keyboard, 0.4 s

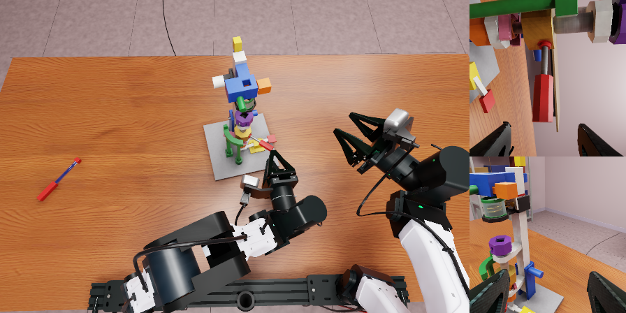R 235 500 272, -70 0 71, 71 2 70, 52. L 101 656 259, -17 11 98, 8 -99 12, 46. Camera 795, 1 93 38, 100 -1 0

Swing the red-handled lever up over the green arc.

L> w1
